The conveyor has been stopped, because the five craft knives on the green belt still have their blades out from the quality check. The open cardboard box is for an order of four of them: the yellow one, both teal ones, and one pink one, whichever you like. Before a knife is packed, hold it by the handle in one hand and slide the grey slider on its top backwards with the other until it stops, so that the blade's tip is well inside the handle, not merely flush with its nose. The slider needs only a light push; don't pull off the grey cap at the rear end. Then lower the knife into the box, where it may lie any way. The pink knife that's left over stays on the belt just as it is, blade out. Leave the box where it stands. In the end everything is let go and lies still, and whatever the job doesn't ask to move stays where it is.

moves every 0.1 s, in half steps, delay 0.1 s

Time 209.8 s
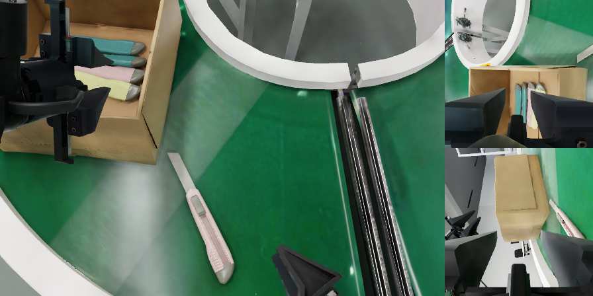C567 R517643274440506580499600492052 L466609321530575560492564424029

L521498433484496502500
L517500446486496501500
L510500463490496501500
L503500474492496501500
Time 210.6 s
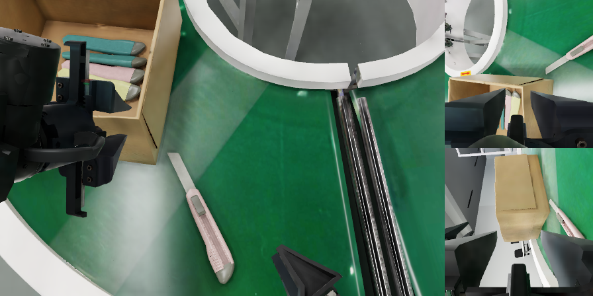C567 R517643274440506580499600492052 L471608307529581552492556417029

hold
hold
hold
hold
hold
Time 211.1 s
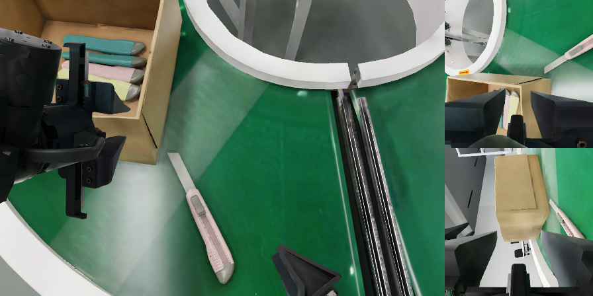C567 R517643274440506580499600492052 L471608307528581551492555417029

hold
hold
hold
hold
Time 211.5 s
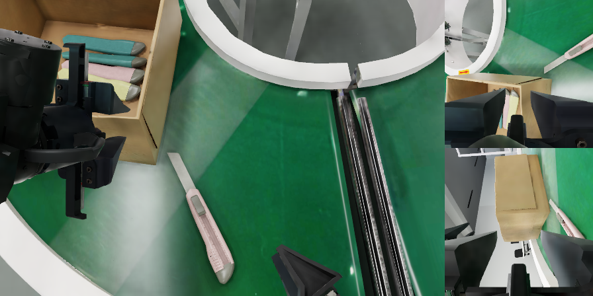C567 R517643274440506580499600492052 L471608307528581551492555417029

hold
hold
hold
hold
